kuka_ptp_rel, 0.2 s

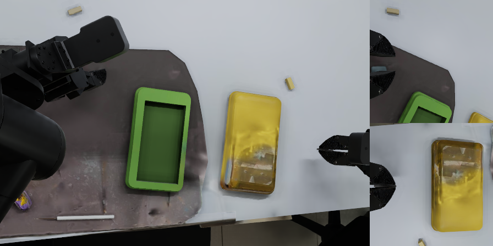R joints 12 -74 25 -123 1 35 48, 265 -319 63, 2 22 -97, 100 -10 0, 2. L joints -10 30 -28 -107 -20 51 -59, 412 134 62, 20 -46 -87, -91 -41 1, 23. Camera 284 191 858, 4 -27 -96, 0 -96 27

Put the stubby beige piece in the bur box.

R: PTP_REL {A1 -3.77, A2 4.13, A3 3.27, A4 -3.95, A5 4.64, A6 6.76, A7 3.35}
R: GRIP(0.0)
L: PTP_REL {A1 -5.03, A2 -0.53, A3 -0.58, A4 5.43, A5 0.74, A6 -1.98, A7 -1.86}
L: GRIP(28.6)
